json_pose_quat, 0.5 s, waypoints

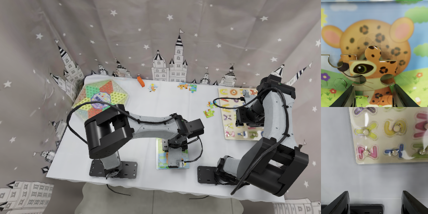R 190 -306 135, 0 0 -100, 0 -100 0, 54. L 106 -24 25, 0 -1 -100, -10 100 -1, 38. Camera -120 20 827, 47 3 -88, 6 -100 0
{"right": {"position": [0.190, -0.306, 0.135], "rotation": [0.001, 1.000, 0.002, 0.000], "gripper": 0.054}, "left": {"position": [0.106, -0.024, 0.025], "rotation": [0.001, -0.049, 0.999, -0.003], "gripper": 0.038}}

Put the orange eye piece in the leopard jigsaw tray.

{"right": {"position": [0.190, -0.306, 0.134], "rotation": [0.001, 1.000, 0.004, 0.001], "gripper": 0.055}, "left": {"position": [0.104, -0.018, 0.020], "rotation": [-0.003, -0.050, 0.999, 0.007], "gripper": 0.035}}
